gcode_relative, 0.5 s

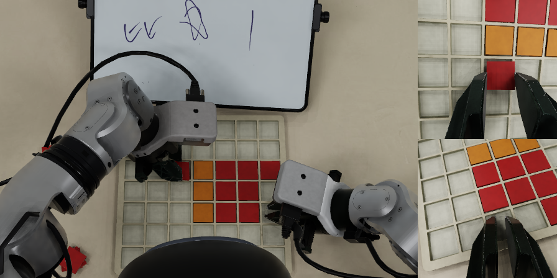R 252 -101 14, 22 69 -69, 96 -30 1, 8. L 316 20 21, -13 -38 -92, -99 1 13, 24. Camera -4 7 864, 39 -3 -92, -4 -100 2

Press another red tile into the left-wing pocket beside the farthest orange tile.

T1 G91 G1 X0.0 Y0.0 Z0.0 A0.0 B0.0 C0.0 S8.1
T2 G91 G1 X1.8 Y-3.5 Z-0.1 A0.0 B0.0 C0.0 S12.7
